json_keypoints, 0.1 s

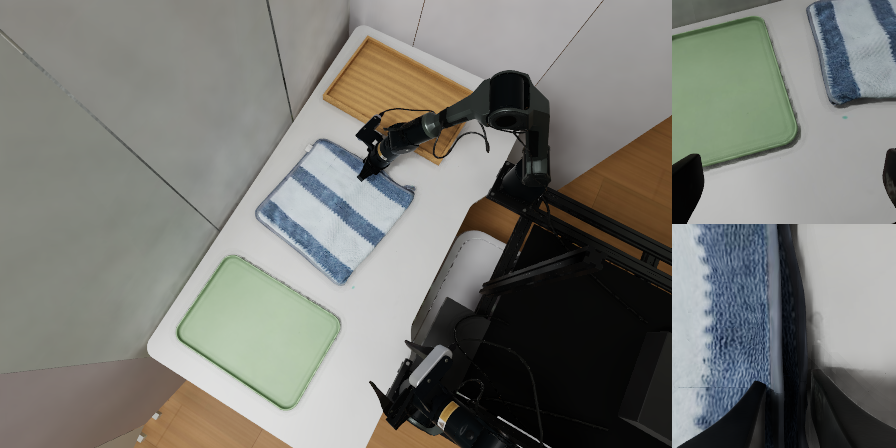R 377 -176 20, 29 3 -96, -18 -98 -9, 21. L 96 279 257, 77 -15 -62, -25 -97 -7, 100. Camera 221 282 1088, 14 -23 -96, -87 -50 0
{"right": {"points": [342.2, -180.0, 135.2, 380.5, -156.0, 22.2, 372.9, -196.5, 18.5]}, "left": {"points": [4.0, 297.0, 330.9, 81.3, 220.7, 252.2, 111.5, 336.3, 261.0]}}

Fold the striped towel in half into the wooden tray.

{"right": {"points": [339.8, -181.4, 133.1, 375.3, -168.4, 18.8, 371.5, -188.0, 17.2]}}
